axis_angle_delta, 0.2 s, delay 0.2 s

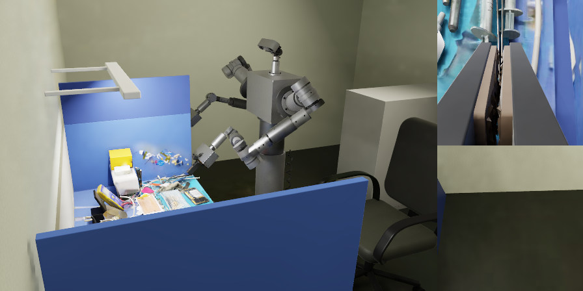R 366 -443 120, 78 0 -63, -2 -100 -2, 78. L 405 -33 23, 74 4 -67, 6 -100 0, 1. Camera 896 1738 838, -32 -88 -34, -94 34 0

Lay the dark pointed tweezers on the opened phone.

right position: 0.0 0.0 0.0; rotation: -0.16 0.38 -0.91 0.1
left position: -0.3 0.1 0.4; rotation: -0.05 1.00 0.06 2.3; gripper: 0.0
